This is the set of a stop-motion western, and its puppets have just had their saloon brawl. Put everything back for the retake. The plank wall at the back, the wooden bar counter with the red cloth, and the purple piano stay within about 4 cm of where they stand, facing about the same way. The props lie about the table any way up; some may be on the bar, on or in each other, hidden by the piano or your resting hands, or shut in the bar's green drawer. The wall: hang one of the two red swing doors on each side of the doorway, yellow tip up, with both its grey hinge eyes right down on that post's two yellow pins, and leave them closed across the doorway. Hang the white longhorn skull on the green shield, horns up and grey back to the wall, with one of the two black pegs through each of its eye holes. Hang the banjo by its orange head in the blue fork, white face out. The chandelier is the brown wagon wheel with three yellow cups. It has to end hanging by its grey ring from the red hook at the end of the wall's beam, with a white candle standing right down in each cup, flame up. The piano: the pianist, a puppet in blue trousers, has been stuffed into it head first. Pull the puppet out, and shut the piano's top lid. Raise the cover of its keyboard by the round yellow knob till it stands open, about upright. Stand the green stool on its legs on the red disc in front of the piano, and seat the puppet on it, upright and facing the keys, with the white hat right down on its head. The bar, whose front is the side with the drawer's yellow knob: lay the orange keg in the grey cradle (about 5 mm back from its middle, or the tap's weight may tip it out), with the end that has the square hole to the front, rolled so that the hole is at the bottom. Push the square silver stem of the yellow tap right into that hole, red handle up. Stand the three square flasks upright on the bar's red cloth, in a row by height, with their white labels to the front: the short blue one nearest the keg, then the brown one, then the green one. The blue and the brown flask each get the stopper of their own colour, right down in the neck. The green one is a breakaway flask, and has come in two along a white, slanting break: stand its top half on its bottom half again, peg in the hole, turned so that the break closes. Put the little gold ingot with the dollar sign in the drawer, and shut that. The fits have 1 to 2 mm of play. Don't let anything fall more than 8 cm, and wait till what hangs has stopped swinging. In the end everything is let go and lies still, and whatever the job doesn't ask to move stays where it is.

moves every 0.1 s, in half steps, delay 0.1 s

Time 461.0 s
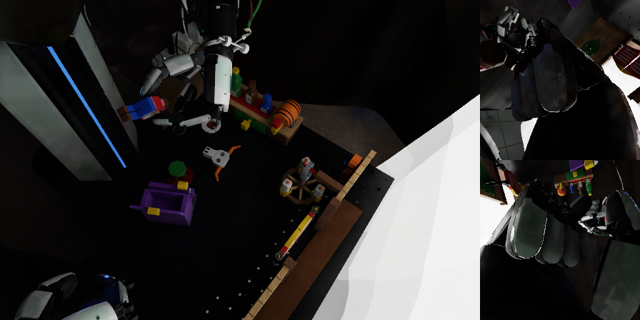C561 R451616270483531594405468494017 L466608335422475443540550423027

L502492496479510468490
L500494497481510469490
L499494496481512469490
L499494496488508481490
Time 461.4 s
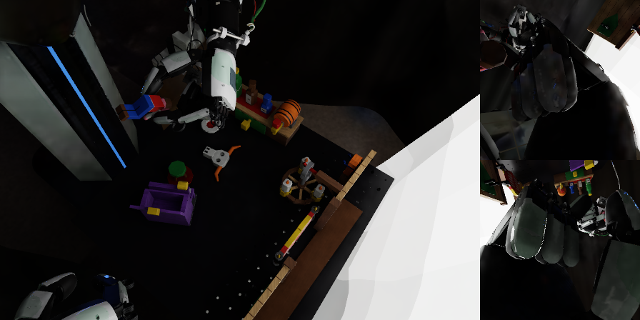C561 R451616270483531594405468494017 L467608335414487451544530415027

L499494496495502496490
L499496498
hold
hold
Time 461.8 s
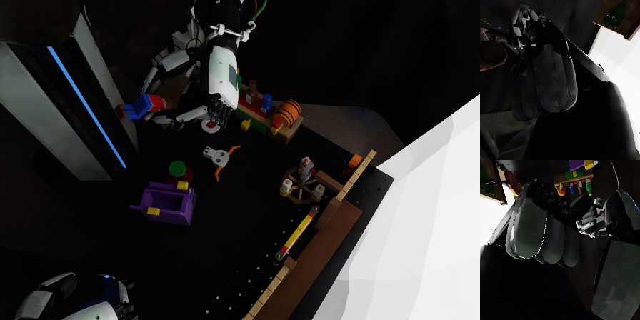C561 R451616270483531594405468494017 L467608335412490453543525414027

hold
hold
hold
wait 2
L499498498492506486490
